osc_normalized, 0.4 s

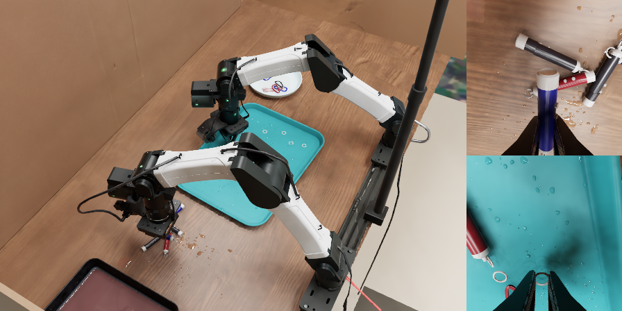R 425 -27 29, -3 -1 -100, 92 -40 -2, 12. L 394 358 71, -1 0 -100, 13 -99 0, 12. Camera -74 849 1120, 32 -57 -76, -87 -49 0

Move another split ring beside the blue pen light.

[-0.023, -0.014, -0.055, -0.007, 0.014, 0.007, 0.86, 0.039, -0.323, 0.001, -0.035, 0.004, 0.273, 0.90]
